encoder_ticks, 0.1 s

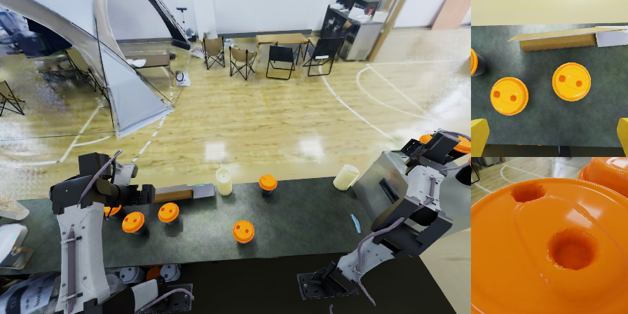R joints -48 106 98 -13 6 2, 369 -741 302, 55 -75 -37, -80 -59 0, 72. L joints 14 76 96 -84 6 12, 268 358 296, 45 0 -89, 1 -100 0, 94. Camera -61 28 850, 65 -3 -76, -7 -100 -2
1502,3255,3158,1898,2114,2069,72,2205,2917,3144,1092,2121,2187,94

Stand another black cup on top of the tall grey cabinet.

1502,3255,3158,1898,2114,2069,71,2205,2917,3144,1092,2121,2187,94
